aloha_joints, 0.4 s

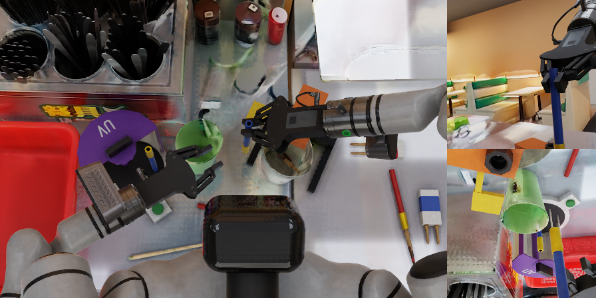R joints 32 71 -95 -117 -75 -62 -30, 281 -6 330, 12 83 -54, -99 15 0, 11. L joints 26 -98 109 108 52 51 -74, 255 59 251, 52 -85 -7, -85 -52 -8, 27. Camera -62 38 1220, 33 0 -95, -1 -100 0
[0.461, -1.702, 1.910, 1.889, 0.914, 0.898, -1.284, 0.42, 0.559, 1.231, -1.662, -2.046, -1.302, -1.087, -0.531, 0.16]

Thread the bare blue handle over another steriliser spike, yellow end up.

[0.587, -1.904, 1.935, 1.679, 0.799, 1.120, -1.025, 0.43, 0.556, 1.236, -1.658, -2.046, -1.298, -1.084, -0.536, 0.00]
